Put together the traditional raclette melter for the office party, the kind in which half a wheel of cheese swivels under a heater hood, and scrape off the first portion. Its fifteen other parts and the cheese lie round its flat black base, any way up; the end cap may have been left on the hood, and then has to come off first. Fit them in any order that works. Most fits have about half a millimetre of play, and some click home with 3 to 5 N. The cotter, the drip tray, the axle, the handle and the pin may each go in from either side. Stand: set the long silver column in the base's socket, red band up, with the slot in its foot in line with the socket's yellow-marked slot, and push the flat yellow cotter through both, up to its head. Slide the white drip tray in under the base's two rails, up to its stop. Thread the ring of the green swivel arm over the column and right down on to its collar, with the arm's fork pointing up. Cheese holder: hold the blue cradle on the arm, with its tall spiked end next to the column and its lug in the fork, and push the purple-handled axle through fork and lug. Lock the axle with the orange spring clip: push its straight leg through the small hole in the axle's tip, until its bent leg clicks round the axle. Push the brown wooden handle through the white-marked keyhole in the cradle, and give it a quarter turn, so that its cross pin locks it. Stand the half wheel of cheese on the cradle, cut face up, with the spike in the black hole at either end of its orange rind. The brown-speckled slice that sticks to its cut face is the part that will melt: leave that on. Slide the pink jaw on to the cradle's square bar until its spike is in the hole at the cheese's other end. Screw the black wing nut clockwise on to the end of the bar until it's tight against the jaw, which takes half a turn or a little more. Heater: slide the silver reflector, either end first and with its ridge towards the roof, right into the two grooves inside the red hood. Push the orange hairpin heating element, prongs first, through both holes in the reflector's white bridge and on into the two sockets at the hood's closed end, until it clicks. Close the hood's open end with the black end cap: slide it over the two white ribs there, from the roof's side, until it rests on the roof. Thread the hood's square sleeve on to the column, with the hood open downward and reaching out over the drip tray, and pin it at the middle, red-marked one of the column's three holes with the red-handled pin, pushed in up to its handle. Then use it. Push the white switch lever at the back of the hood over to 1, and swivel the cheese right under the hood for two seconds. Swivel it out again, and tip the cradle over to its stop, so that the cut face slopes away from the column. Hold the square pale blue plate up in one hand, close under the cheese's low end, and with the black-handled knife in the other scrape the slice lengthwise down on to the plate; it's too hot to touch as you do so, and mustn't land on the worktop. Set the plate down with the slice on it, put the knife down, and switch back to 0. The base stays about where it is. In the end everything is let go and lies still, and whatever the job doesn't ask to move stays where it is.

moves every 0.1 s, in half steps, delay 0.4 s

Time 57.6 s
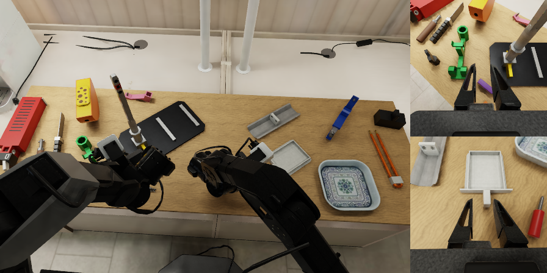C559 R545678337571550549556501417028 L444657335448550569580500560020

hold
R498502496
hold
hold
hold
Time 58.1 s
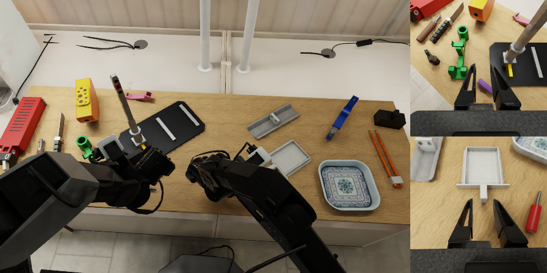C559 R544679336572550549556501417028 L444657335448550569580500560020

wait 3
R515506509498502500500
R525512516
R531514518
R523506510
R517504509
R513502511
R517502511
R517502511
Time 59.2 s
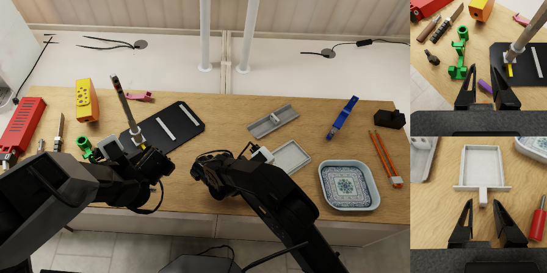C559 R547682337572550547555499417028 L444657335448550569580500560020

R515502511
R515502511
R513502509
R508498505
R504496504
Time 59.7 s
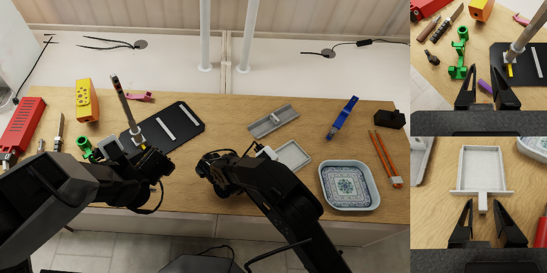C559 R550684339572550547555499417028 L444657335448550569580500560020

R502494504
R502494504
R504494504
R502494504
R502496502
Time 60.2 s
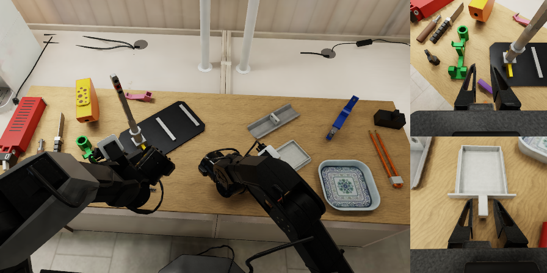C559 R552685340572550547555499417028 L444657335448550569580500560020

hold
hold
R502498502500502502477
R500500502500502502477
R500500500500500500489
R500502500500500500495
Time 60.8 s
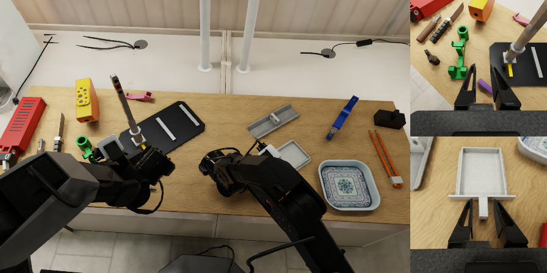C559 R552684340572550547555499417028 L444657335448550569580500560020

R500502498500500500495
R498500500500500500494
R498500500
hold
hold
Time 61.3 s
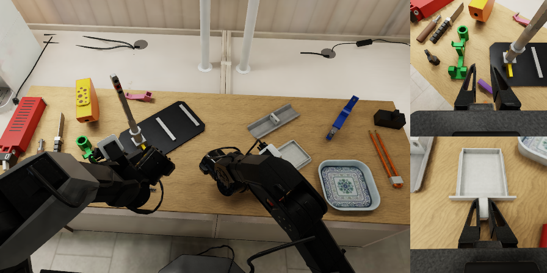C559 R552684340572550547555500416012 L444657335448550569580500560020

hold
R500468498
R500436498
R487402493502492506490
R475388488503486510490
R460404477503476514490
R448432470501468516490
